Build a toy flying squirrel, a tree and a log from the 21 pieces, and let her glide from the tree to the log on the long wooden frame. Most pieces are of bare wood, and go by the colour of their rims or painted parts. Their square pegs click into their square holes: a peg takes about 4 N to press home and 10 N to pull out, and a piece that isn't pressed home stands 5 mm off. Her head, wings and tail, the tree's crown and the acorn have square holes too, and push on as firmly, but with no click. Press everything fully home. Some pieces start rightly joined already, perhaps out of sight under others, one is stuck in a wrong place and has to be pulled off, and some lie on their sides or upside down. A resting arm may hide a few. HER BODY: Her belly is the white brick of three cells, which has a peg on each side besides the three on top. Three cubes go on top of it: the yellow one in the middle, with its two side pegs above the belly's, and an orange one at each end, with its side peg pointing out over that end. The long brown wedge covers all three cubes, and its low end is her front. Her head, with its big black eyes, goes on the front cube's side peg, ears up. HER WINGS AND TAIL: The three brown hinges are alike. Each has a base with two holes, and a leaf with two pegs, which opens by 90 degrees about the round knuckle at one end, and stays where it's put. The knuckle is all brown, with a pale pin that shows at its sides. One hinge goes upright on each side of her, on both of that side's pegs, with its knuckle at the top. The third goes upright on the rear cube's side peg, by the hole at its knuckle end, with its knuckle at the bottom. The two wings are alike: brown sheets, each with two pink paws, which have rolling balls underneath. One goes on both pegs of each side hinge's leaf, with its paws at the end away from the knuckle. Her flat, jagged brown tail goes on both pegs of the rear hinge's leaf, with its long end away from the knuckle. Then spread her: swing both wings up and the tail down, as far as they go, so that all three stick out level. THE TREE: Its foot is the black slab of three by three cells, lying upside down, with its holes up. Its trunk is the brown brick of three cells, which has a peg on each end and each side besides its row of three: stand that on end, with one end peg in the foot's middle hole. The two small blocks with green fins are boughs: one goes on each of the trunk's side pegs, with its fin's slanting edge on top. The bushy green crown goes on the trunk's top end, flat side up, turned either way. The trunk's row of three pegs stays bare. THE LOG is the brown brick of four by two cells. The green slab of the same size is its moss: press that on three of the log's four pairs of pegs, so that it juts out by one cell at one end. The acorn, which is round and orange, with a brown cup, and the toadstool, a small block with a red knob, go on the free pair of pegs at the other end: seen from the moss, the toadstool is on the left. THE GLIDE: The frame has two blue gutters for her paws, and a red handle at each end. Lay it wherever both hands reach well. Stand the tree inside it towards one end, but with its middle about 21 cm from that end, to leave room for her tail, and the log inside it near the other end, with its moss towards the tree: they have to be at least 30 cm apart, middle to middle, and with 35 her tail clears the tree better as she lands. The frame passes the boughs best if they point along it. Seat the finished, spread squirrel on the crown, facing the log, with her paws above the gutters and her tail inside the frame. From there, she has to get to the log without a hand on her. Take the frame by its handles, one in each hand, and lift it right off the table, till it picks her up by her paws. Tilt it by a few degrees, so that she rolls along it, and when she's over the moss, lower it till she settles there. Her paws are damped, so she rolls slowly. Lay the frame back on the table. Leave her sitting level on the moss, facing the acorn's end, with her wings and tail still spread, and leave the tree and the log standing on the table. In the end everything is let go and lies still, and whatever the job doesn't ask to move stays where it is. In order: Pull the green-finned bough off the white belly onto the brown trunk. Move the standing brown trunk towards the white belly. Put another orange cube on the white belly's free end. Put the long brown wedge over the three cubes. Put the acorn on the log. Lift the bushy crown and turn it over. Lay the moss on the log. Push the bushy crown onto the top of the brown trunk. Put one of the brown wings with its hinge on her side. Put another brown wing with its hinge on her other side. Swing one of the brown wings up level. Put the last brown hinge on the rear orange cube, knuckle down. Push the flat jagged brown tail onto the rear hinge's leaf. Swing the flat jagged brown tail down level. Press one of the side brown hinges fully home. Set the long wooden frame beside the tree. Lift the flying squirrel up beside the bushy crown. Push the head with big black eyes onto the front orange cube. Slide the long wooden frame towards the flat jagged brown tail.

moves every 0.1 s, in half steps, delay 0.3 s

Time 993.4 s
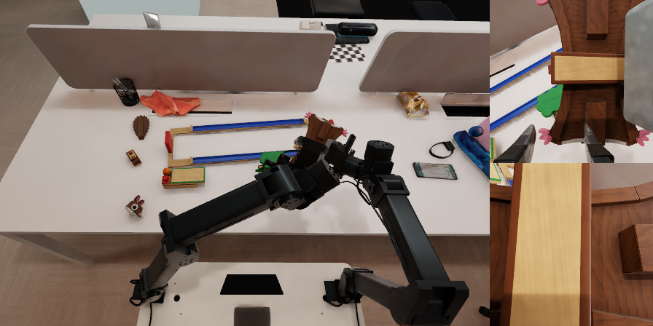C558 R557667364438542566543447573031 L533651348516556581593519468043

L448490528494494502500
L436488541494490502500
L453494529495494504500
L453496524495494504500
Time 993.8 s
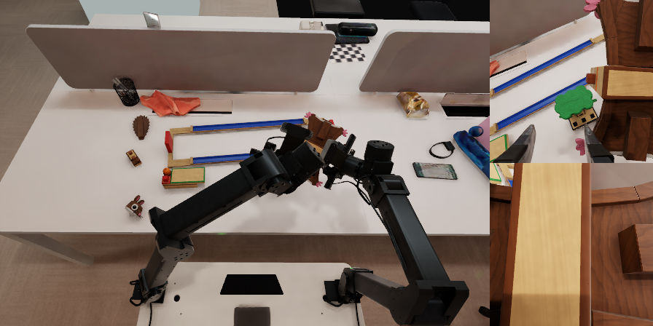C558 R557667364438542566543447573031 L524648354512558580595517473043

L448498526492494503500
L432494536492490503500
L452496525494494502500
L454500520494494502500
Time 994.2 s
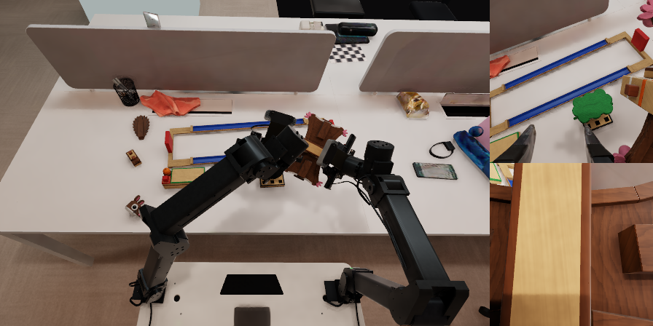C558 R557667364438542566543447573031 L516647360508560580596517478043

L447504524492494503500
L431504532491490503500
L450506521492494503500
L453508518492494503500
